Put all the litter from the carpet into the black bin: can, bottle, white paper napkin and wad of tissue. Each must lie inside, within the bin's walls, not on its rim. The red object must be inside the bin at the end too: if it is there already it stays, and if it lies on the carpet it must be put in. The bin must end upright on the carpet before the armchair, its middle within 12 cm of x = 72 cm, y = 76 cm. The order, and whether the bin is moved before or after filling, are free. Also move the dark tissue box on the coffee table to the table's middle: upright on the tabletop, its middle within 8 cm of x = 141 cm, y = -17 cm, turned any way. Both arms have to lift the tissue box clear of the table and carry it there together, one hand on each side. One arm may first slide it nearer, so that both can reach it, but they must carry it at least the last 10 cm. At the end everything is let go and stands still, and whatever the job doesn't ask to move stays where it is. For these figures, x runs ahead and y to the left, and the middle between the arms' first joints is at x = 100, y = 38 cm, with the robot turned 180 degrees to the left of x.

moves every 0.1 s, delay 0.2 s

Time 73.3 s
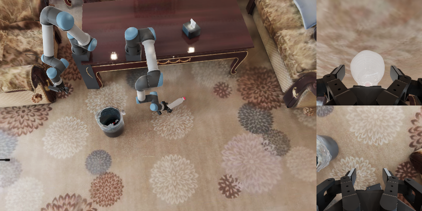C563 R287977530500600500406500535051 L527999561560571538446500584080

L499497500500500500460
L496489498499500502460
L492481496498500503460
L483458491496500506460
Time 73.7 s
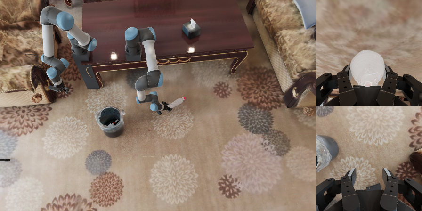C563 R287977530500600500406500535051 L527999562560571538447500585053

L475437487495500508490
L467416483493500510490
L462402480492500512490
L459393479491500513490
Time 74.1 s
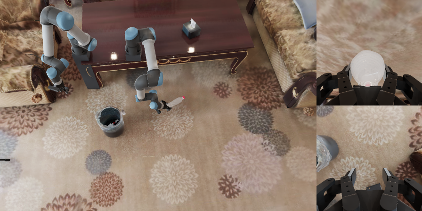C563 R287977530500600500406500535051 L524999561557574536447499585053

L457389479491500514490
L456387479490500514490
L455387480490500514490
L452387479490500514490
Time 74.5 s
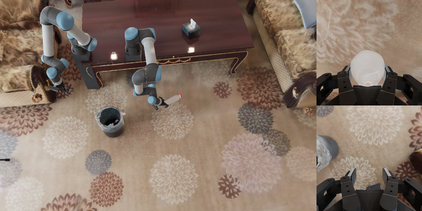C563 R287977530500600500406500535051 L514999556548582531447499585053

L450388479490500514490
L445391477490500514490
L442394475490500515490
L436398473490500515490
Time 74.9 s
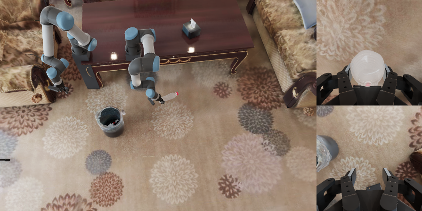C563 R287977530500600500406500535051 L503999551538589524447500585053

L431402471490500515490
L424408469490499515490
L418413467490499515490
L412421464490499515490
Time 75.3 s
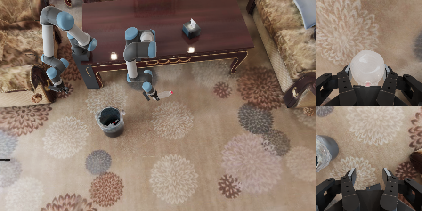C563 R287977530500600500406500535051 L491999546528594518447500585053

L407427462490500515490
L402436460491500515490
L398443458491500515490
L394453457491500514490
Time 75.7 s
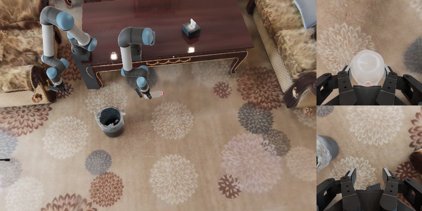C563 R287977530500600500406500535051 L468999536515598509446500584053

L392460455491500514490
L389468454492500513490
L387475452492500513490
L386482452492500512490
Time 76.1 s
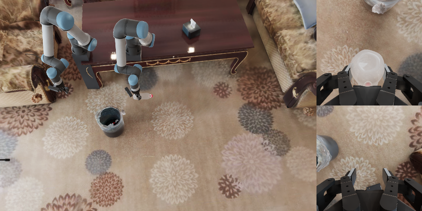C563 R287977530500600500406500535051 L444994527503600502447500585053

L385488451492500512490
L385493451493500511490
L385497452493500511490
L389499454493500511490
